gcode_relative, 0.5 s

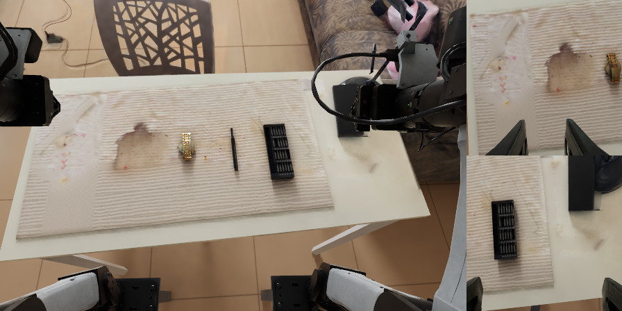R 281 -279 316, 49 -1 -87, -1 -100 0, 84. L 282 278 322, 50 1 -87, 1 -100 0, 29. Camera 3 -2 728, 43 -5 -90, -2 -100 5

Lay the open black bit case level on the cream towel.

M2
